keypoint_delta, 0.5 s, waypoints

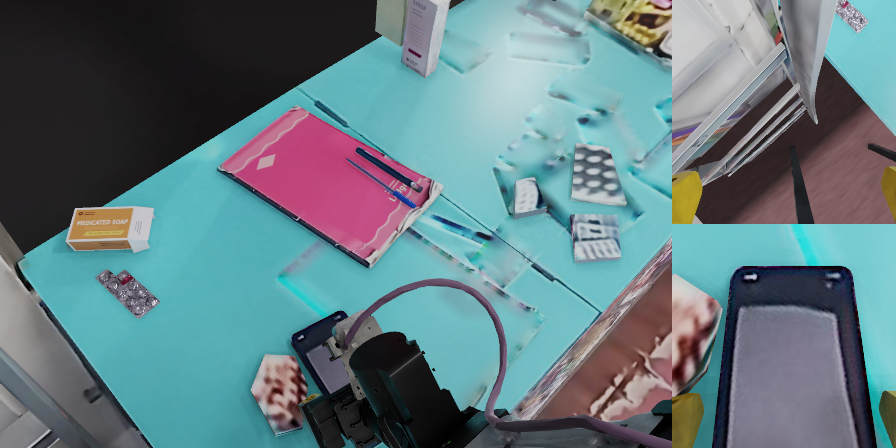R 21 683 294, -36 69 63, 85 -2 52, 93. L -397 391 179, -2 90 43, 100 -1 6, 94. Camera 698, 0 79 61, 100 0 0

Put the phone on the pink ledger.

R500500500521499513479501487 L500500500
